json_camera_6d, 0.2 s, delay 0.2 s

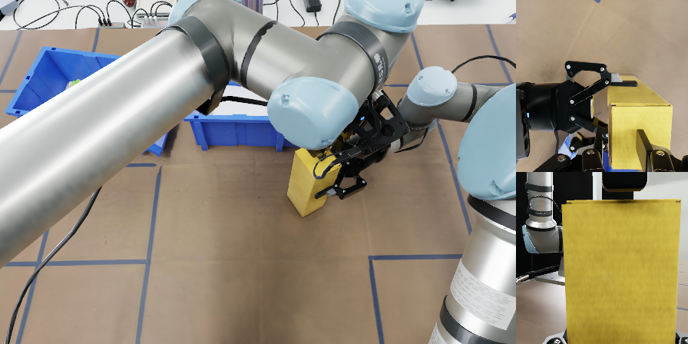R 104 20 718, -86 46 -24, -51 -77 38, 68. L 127 -40 625, 1 43 90, -86 46 -21, 34. Camera 771, 0 -44 -90
{"right": {"position": [0.104, 0.020, 0.718], "rotation": [0.011, -0.447, -0.894, -0.514, -0.770, 0.378], "gripper": 0.068}, "left": {"position": [0.127, -0.040, 0.625], "rotation": [0.506, 0.776, -0.377, -0.863, 0.459, -0.213], "gripper": 0.034}}

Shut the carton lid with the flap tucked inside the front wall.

{"right": {"position": [0.104, 0.020, 0.718], "rotation": [0.011, -0.447, -0.894, -0.514, -0.770, 0.378], "gripper": 0.050}, "left": {"position": [0.128, -0.051, 0.604], "rotation": [0.506, 0.775, -0.378, -0.863, 0.460, -0.211], "gripper": 0.034}}
